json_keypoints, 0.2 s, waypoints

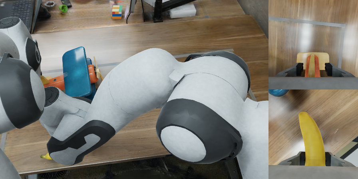R 371 239 67, -3 0 -100, -64 -77 1, 36. L 617 346 127, 0 -1 -100, 100 9 0, 50. Camera 5 57 882, 56 -8 -82, -14 -99 0
{"right": {"points": [374.1, 238.4, 187.0, 389.0, 260.5, 66.6, 353.0, 217.2, 67.4]}, "left": {"points": [617.4, 346.8, 247.0, 652.1, 349.2, 126.9, 582.7, 343.0, 127.0]}}

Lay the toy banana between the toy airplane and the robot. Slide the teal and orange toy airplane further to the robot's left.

{"right": {"points": [381.6, 254.6, 145.9, 399.1, 274.2, 25.8, 363.9, 234.4, 25.9]}, "left": {"points": [615.8, 347.1, 262.5, 649.7, 349.6, 142.3, 580.7, 343.5, 142.7]}}
